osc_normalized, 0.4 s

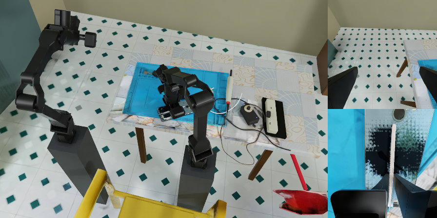R 227 -132 24, -1 -1 -100, -83 -56 1, 5. L 354 298 282, 77 0 -64, -1 -100 -1, 86. Camera -535 -261 1148, 56 12 -82, 20 -98 0

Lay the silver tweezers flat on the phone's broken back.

[0.002, -0.006, 0.012, 0.000, 0.000, 0.000, -0.74, 0.000, 0.000, 0.000, 0.000, 0.000, 0.000, -1.00]
